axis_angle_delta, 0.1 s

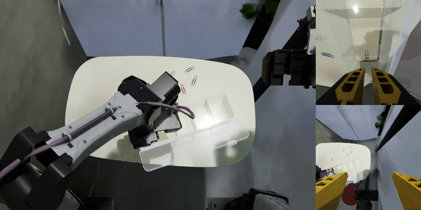R 272 -267 301, 47 2 -88, 1 -100 -2, 94. L 196 52 54, -4 5 -100, -95 -30 2, 13. Camera 1 -2 853, 33 1 -94, 0 -100 -1

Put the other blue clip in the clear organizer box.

right position: 0.0 0.0 0.0
left position: 1.8 -0.9 3.9; rotation: -0.53 -0.54 0.66 4.8; gripper: 1.2
